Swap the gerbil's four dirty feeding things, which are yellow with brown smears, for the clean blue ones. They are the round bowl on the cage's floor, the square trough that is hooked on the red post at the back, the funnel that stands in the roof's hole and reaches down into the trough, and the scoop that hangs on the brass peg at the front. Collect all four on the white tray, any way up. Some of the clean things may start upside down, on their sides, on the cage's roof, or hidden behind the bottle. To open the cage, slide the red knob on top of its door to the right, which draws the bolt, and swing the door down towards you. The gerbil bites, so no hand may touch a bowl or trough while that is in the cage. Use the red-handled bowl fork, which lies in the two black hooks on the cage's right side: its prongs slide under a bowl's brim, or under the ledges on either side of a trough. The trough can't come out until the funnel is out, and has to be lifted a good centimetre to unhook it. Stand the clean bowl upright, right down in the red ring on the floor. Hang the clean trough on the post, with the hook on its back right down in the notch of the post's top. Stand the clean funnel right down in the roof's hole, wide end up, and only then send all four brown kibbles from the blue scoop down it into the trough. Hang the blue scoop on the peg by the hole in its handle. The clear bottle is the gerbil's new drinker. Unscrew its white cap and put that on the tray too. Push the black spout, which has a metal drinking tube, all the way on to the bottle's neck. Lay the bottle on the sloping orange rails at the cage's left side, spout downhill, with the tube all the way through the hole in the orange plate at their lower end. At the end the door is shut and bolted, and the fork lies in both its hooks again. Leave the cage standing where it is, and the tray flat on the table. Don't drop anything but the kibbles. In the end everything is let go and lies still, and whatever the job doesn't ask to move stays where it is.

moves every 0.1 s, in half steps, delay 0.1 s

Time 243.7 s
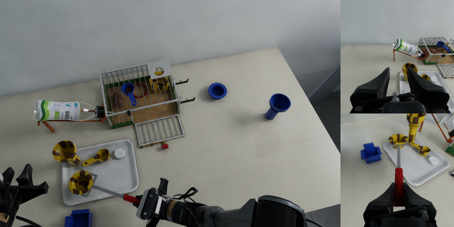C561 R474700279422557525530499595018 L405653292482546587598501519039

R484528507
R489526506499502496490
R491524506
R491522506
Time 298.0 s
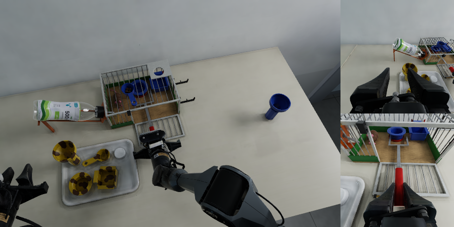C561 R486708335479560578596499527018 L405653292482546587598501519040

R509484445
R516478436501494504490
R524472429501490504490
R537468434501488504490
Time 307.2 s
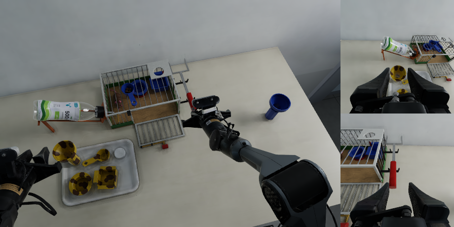C561 R528689356482560578597499523044 L415653304493556582599492514040

R556492484500510498500 L545520539483504491500
R556492484500512500510 L546524537483504493500
R565490482500514500510 L553528541481504492500
R579488479502518500505 L564532547479504492500
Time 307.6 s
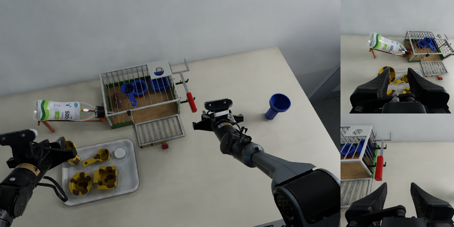C561 R539689352488562578599498516053 L424656312499564577599488512040

R558490485502514500500 L547526533485502495500
R558490487502514500513 L549528530485500495500
R565486490504518501513 L557532531482500497500
R582484487506522501506 L568538537480500496500
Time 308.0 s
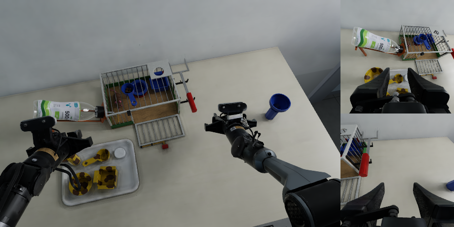C561 R550688349495562578600498508065 L433659319502570571598485512040

R559486491506518501500 L548532525484500497500
R561484499508520502511 L549534522486500499500
R570482507508522500511 L557538523484500499500
R586478510510526500505 L570544528482500499500
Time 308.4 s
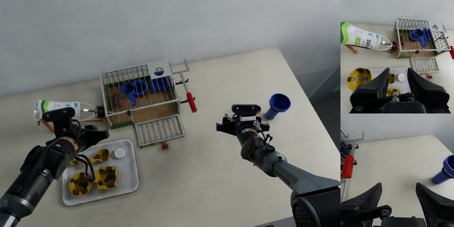C561 R561687348504562579600498497076 L442664324504575566598484513040

R564482508508520500500 L550534518486500499500
R561480510510520500508 L550538514487498502500
R569480511513522498508 L556542515487498504500
R585478514515528499500 L568548517485498503500
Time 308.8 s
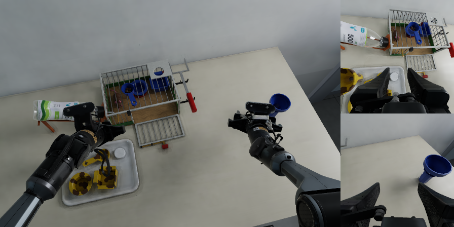C561 R572686349513559579599498485084 L452669327505580560598484514040

R563482512511522498500 L551538510487498502500
R557486511511520498505 L548540505487498502500
R561486512510520500505 L556544507487496504500
R575484510513524498500 L564552508487496506500
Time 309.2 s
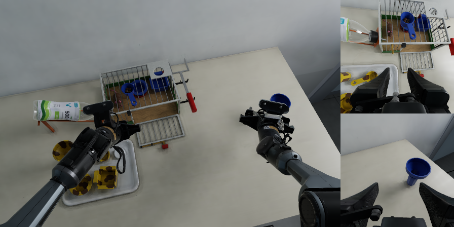C561 R583684349524555580596498472089 L462675330504583555598485515040

R555484511511518498500 L549542501489498504500
R537486511509512498500 L547544497491498506500
R527488509507508497500 L553546498491496506500
R529490508506510499500 L561554499489494506500
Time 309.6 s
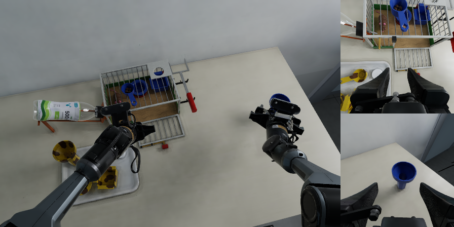C561 R592683350532552579593499463090 L471682330502586551598487517040

R523490508506508499500 L548544495491496506500
R513492509506504499500 L545546490491496506500
R507492507 L549550487492496509500
R504494509 L557556489492494509500
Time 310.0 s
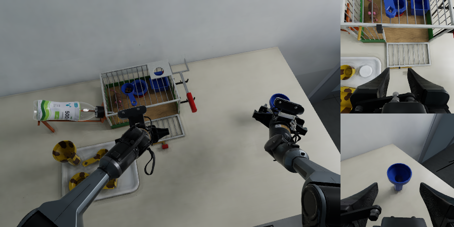C561 R594682350535551578592499460090 L481689330499588547598490519040

R502494509 L543546488493496507500
R502494509 L538542485495496507500
R501494506 L531538486495496507500
R501494504 L529536487497494507500
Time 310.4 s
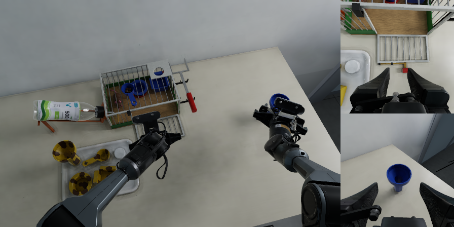C561 R595682350535551579592500460090 L489697328496590544597493521040

R502498502 L525534486497496507500
L521530488497496507500
L516524489497498507500
L512520492497498506500
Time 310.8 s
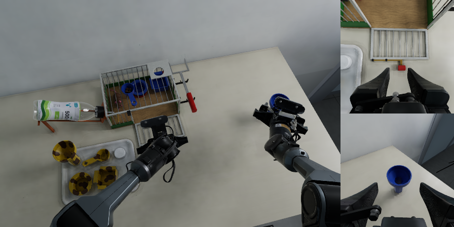C561 R595682351535550579592500460090 L494701327494590543597496523040

L508518491497498506500
L508518491499498506500
L508518491499498506500
L508518489499498506500
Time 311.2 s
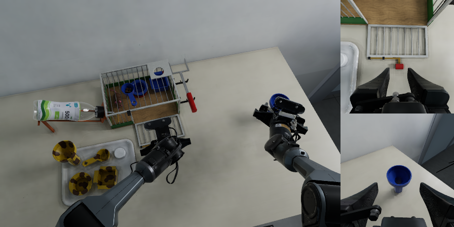C561 R595682351535550579592500460090 L496703326492590543597497524040

L503514493497498506500
L499510494
L497508495
L497508495
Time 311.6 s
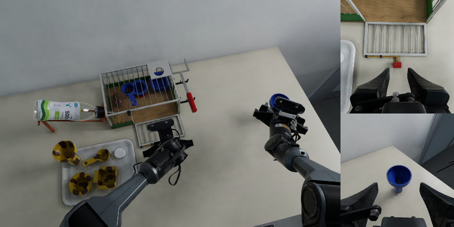C561 R595682351535550579592500460090 L497705325492590542597498524040

L497508495
L497506495
L497506495
L498502498
